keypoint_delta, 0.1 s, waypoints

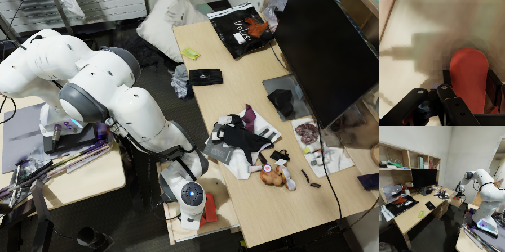R 11 1080 146, 0 100 0, 78 0 63, 40. Camera 1024, 0 89 45, 100 0 0

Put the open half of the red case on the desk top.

R498476505530501525468501475
